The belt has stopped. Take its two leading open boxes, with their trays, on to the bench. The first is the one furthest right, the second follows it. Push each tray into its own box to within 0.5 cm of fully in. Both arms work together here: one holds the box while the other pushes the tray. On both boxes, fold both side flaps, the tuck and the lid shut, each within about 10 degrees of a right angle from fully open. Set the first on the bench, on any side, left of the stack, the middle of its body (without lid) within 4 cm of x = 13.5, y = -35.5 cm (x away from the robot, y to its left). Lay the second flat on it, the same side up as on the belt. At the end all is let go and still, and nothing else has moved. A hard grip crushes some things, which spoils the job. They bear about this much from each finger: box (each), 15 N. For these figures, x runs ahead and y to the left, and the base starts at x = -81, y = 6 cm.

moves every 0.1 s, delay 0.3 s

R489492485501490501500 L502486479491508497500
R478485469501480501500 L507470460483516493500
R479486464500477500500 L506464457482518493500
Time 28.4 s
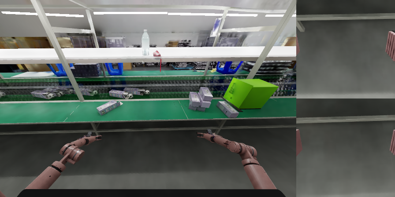C533 R616680385503566575600499497081e617626255 L385684382498569573600502502081e380624256 E500534

R479485465500477500500 L505466456481518494500
R478485464500477500500 L504465457482517493500
R478486463501477500500 L504466456482517493500
R478486463501478501500 L504469454481518493500
R477486463500478501500 L504471453481518493500
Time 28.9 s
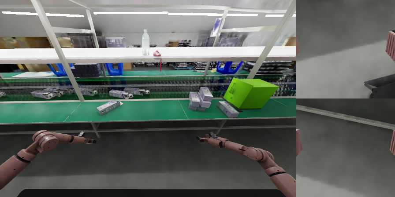C533 R606672372476564573596502529081e638619246 L388672361522586546597487479081e353614261 E500534

R477485463500477501500 L503476457497519495500
R477485463500477501500 L503482460512520495500
R477485464500478501500 L503489453514520494500
R477484465501478501500 L504490453515520493500
R477484464501478501500 L503492452516519494500
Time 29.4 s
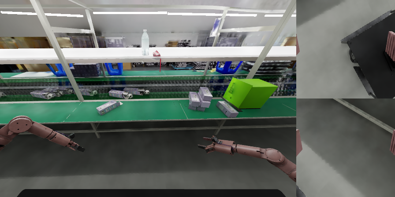C533 R591662351443561555571502571081e659604244 L389655334544589512580468449081e336597264 E500534

R477484464500478501500 L503492452516519494500
R476483465500477501500 L504492452515520493500
R477483465501477501500 L504493452515520493500
R477483465501477501500 L504492453515519494500
R477483465501477501500 L504492453515519494500
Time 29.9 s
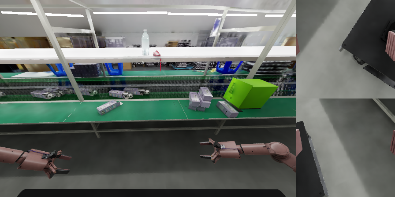C533 R578653331424559527535502594081e664598248 L391650308560578517548482414081e340598232 E500534

R487490480501488501500 L503496474509510496500
R497497496 L502499495
R500500498 L502499500
R500500497 L502499501
R500500497 L503499501
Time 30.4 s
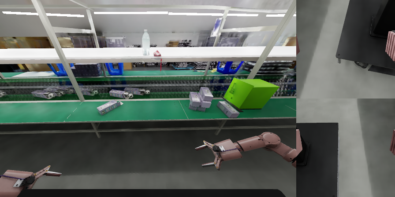C533 R568646317418557502503500600081e665596258 L392647287571569514521499402081e348595214 E500534

R500501498
hold
hold
E597595
E597595
E551548
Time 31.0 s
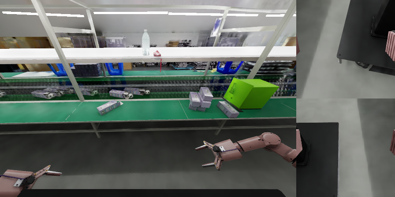C533 R568646317418557502503500600081e665596258 L392647288571569515521500402081e348595214 E502536

E511509
hold
hold
B505501498
B509503496
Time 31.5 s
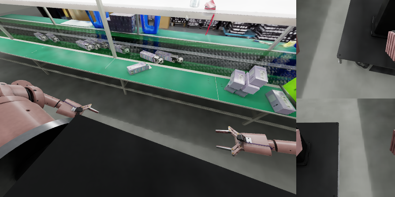C553 R591644286423557530536500593081e663595197 L416645318572569490486500401081e350594264 E519553

B514504494
B517505493
B519505493
B519506492
B519506492
B519506492
B519505493
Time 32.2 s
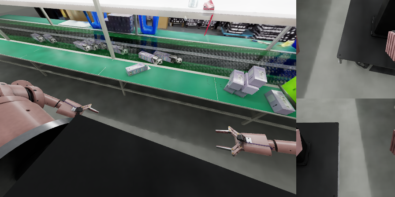C552 R592641287423557529536500593081e664591199 L416642319572569490486500401081e351590264 E519553

B518505493
B518505493
B518506493
B519506492
B519506492
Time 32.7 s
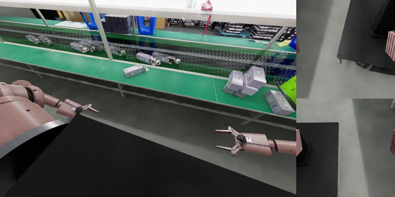C552 R593649290423557529535500594081e665599202 L417650320572569491487500401081e352598265 E519553

B519506493
B519505493
B518505493
B518505492
B518506492
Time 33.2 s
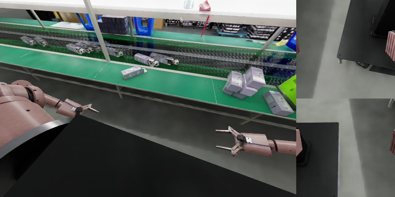C553 R588646286424557531537500593081e659596197 L413646321572569489485500401081e347595267 E519553

B519506492
B519506493
B519506493
B519505493
B518505493
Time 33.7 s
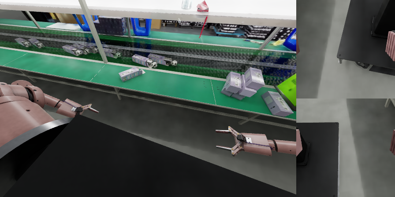C552 R594643291423557529536500593081e666594203 L419644323572569490487500401081e353592268 E519553

B518505492
B518506492
B518506492
B519506492
B519506493
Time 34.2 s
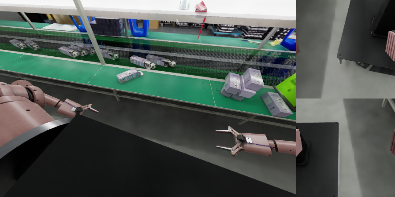C553 R597645284423557529536500593081e669595195 L421646315572569490487500401081e355594260 E519553

B519506493
B519506493
B518505493
B518505493
B518505492
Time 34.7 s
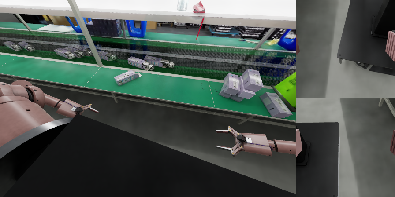C552 R592641294423557529535500594081e665591206 L417641324572569490487500401081e351590269 E519553

B519506492
B519506492
B519506492
B519506493
B518506493
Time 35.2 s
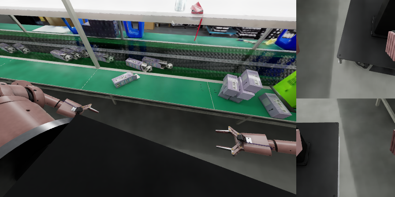C553 R589642286423557529536500593081e661592198 L414642318572569490486500401081e348591263 E519553

B518506493
B518505493
B518505492
B519505493
B519506493
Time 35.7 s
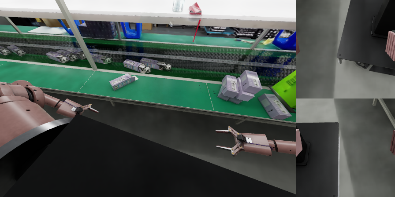C552 R593645286423557528535500594081e666596199 L417646316572569491488500401081e352594260 E519553

B519506492
B519506492
B518506493
B518506492
B518506493
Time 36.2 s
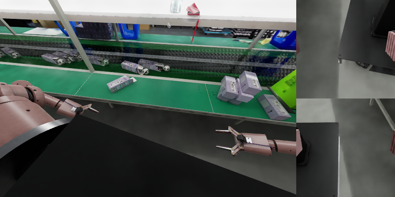C553 R594644290423557528534500594081e667595202 L418645319572569491488500401081e353594263 E519553

B518505493
B519505492
B519505493
B519506493
B518506492
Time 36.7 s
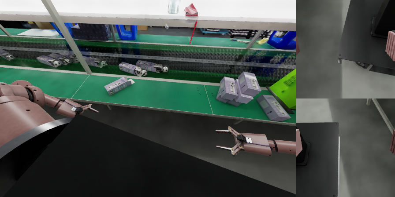C553 R592645287423557529535500594081e664595199 L416645318572569490487500401081e350594263 E519553

B518506492
B518506493
B518506493
B519506493
B519506493
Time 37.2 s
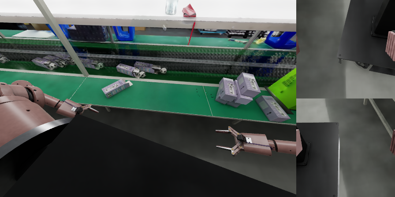C553 R595645288423557529535500594081e668595201 L419645318572569491487500401081e354594263 E519553

B519505492
B518505492
B518505492
B518506492
B518506493
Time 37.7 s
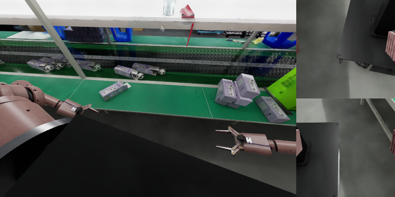C553 R593645287423557529535500593081e665595199 L417645318572569490487500401081e352594263 E519553

B519506493
B519506493
B519506493
B518506492
B518506492
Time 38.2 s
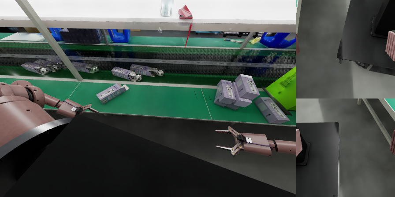C552 R595644290423557529535500594081e668594202 L419645319572569491488500401081e354593264 E519553

B518506492
B518505493
B518505493
B518505493
B519506493
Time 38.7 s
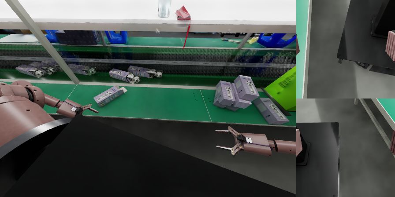C553 R590646289423557529535500594081e663596202 L414646319572569491487500401081e349595264 E519553

B519506492
B519506492
B519506492
B518506493
B518505493
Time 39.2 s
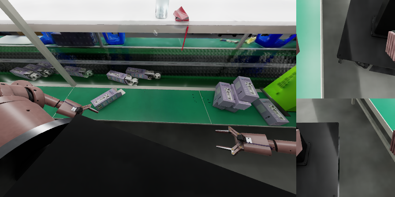C553 R592644287423557529536500593081e664594199 L416644319572569490487500401081e351593264 E519553

B518505493
B518505493
B519505492
B519505492
B519505492
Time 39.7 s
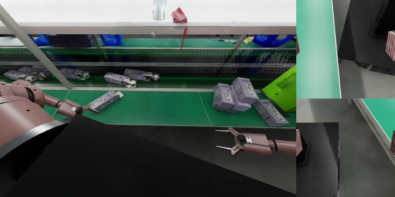C553 R594644288423557528535500594081e667595201 L418645317572569491488500401081e353594261 E519553

B519505493
B519505493
B519505493
B519505493
B518504492
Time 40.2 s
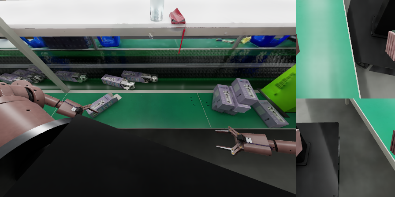C552 R592644290423557529535500594081e664595203 L416645321572569491487500401081e351593265 E519553

B518504492
B518504493
B519504493
B519504493
B519504493
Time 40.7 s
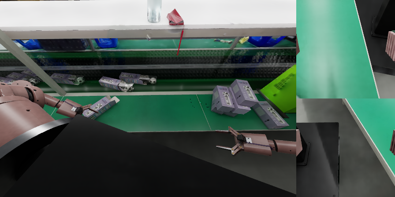C552 R591644290423557529535500594081e664595202 L415645320572569491487500401081e350593265 E519553

B519505492
B519505492
B519505492
B519504492
B519504493
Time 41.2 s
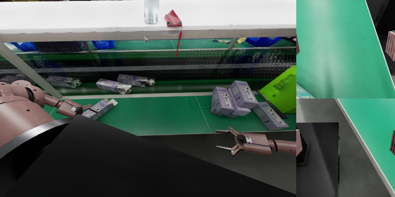C552 R593644289423557529535500594081e666595202 L417645320572569491487500401081e352594264 E519553

B519504493
B519504493
B519505493
B519505492
B519505492
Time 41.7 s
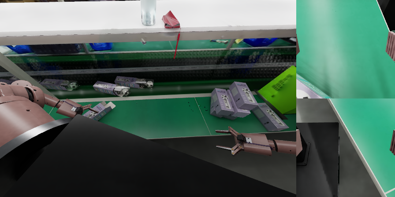C553 R592642289423557529535500594081e665593201 L416643318572569491488500401081e351591263 E519553

B519504493
B519504493
B518504493
B518504493
B518504492
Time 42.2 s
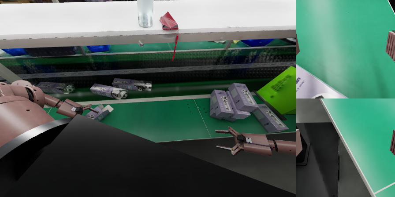C552 R591644287423557529536500593081e663594199 L415645319572569490486500401081e350593264 E519553

B519505492
B519505492
B519505492
B519504493
B519504493
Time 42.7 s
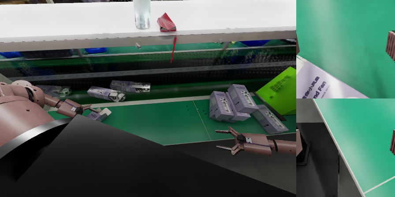C552 R592640287423557529536500593081e664591199 L416641318572569490487500401081e351590263 E519553

B519504493
B519505493
B519505492
B519505492
B519504492
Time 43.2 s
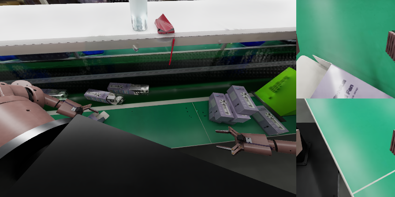C552 R593643289423557529535500594081e666593202 L417643320572569491487500401081e352592264 E519553

B519504493
B519504493
B519504493
B519505493
B519505492
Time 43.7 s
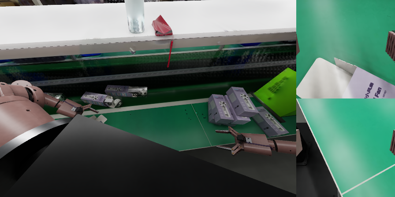C553 R595647284423557529536500593081e667598196 L419648316572569490487500401081e354597261 E519553

B514503494
B509502497
hold
hold
hold
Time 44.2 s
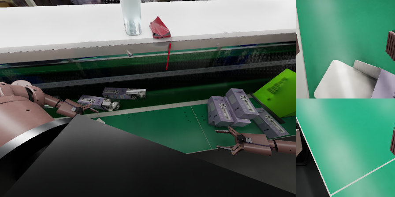C552 R591642286423557529536500593081e663592198 L415643317572569490487500401081e350592263 E519553

hold
L508501523502499501500
L516502546503498501500
L519501553504498501500
L519501553505498501500
L520501552505498501500
L520501552505498501500
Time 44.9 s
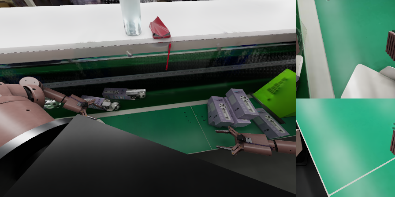C552 R591642286423557529536500593081e663592198 L420643330572569494489503401081e350595272 E519553

L519501552505498501500
L519500553504498501500
L519501551504498500500
L519502548504498500500
L515503539
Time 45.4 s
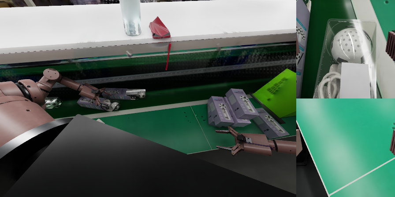C552 R591642286423557529536500593081e663592198 L430645359570571504494511401081e353599295 E519553

L512503531
L511504529
L511504529
L507501516
L502499503
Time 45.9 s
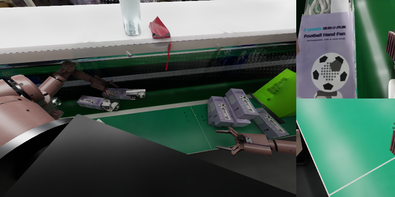C552 R591642286423557529536500593081e663592198 L438647381570571508496515401081e360599313 E519553

hold
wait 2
L501503499
L503507497
L503508496
L503507496
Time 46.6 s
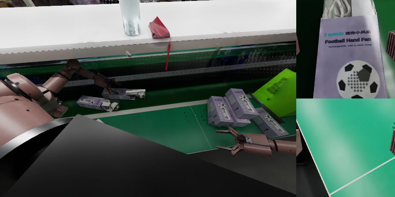C552 R591642286423557529536500593081e663592198 L441647387570571508496515401081e363598319 E519553

L502508498
L501509500
L500505500
L500503503
L500505506
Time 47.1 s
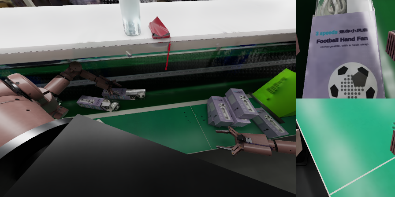C552 R591642286423557529536500593081e663592198 L442651385570571508496516401081e364600318 E519553

L500505507
L501506504498501500500
L501508501496501500500
L500506501
L500506500496501501500
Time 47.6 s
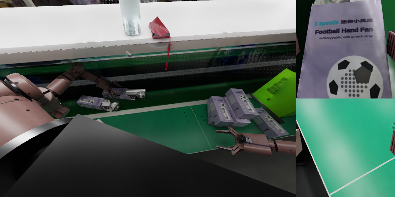C552 R591642286423557529536500593081e663592198 L442655387570571508496514401081e365600319 E519553

L500508499493502501500
L501508500493503500500
L501504501496501500500
L501503501
L500508499498500500500
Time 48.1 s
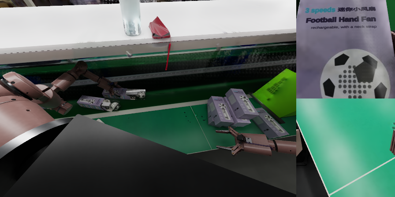C552 R591642286423557529536500593081e663592198 L442660387569572499493505400081e368598325 E519553

L500509499
L500508500498500500500
L500506500
L501501500500500500495
L501499500500500500495
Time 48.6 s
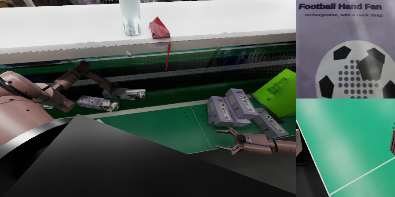C552 R591642286423557529536500593081e663592198 L442663387569572496493501400081e370597328 E519553

L500500500500500500494
hold
hold
hold
L500495500500500499506
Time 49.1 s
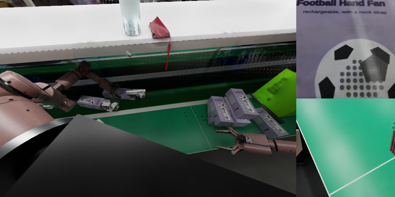C552 R591642286423557529536500593081e663592198 L442664387569572495493500400078e371597329 E519553

L500490500500500498500
L500482500500500498500
L500475500500500498500
L505468500500500498500
L511463500
L521471485500502499500
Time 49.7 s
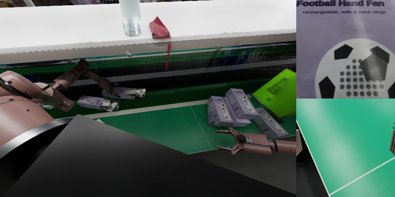C552 R591642286423557529536500593081e663592198 L442659386571571494492499400078e370597328 E519553

L530480471500504499500
L536492460500505499500
L539500455501505499500
L540503452500505500500
L540502452500506500500
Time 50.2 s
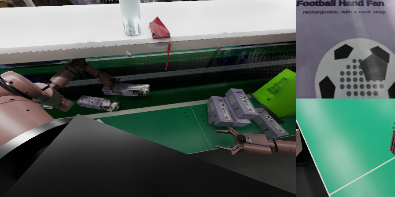C552 R591642286423557529536500593081e663592198 L451644381572569493491499400078e368596328 E519553

L540502452500506500500
L540501452500505500500
R489505502500500500487 L540501452500506499500
R479511505500500500487 L541501451500506499500
R476511506500500500477 L541500452499505499500
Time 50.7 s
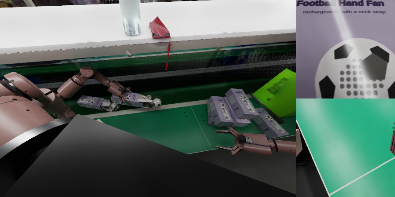C552 R591642286423557529536500593081e663593198 L475644353571569485480500402078e376607319 E519553

R476511506500500500485 L541500452499506499500
R476511507500500501478 L540503452500506500500
R476511507500500501486 L540504452500506500500
R476511506500500500478 L530513464500505500500
R476511506501500500485 L519523477
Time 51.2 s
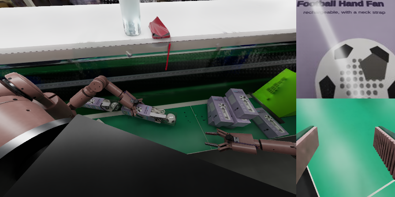C552 R581648288424558529535500594052e658599201 L496646327569569478470499405078e389615313 E519553

R476511507501500501479 L508530489500500501500
R476512507500500501486 L501533496500500502500
R476512506500500500479 L499525499500500502500
R476511506500500500485 L499516499501500502500
R486506504 L500508499
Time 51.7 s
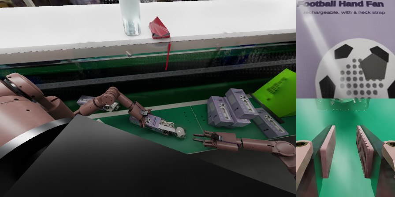C552 R568655292423557529535500594018e650606205 L508657314567570475465500406078e398620306 E519553

R496500501
hold
hold
R487500505 L500501500
R475500510 L500502501
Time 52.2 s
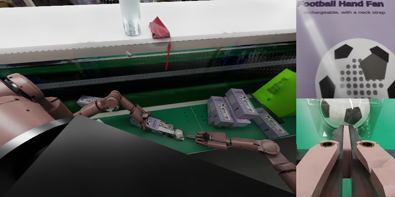C552 R560659293423557529535500594000e643611208 L508663314566571475465500406078e398620304 E519553

R471499511
R471499511 L500502500
R471499512
R471499512
R482498507
R493498502
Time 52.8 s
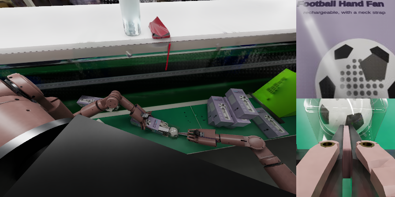C552 R547659299423557529535500594000e636615214 L509663314566571475465500406078e398620305 E519553

R496499501
R496500501
R497500501
R497500501
R497499502
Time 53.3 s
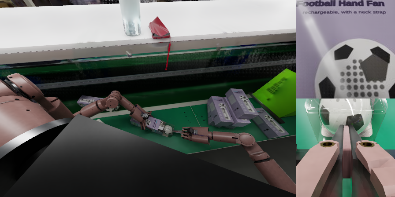C552 R541659301423557529535500594000e631617218 L509663314566571475465500406078e398620305 E519553

R497499501
R497500501
R497500501
R497499501
R497499501
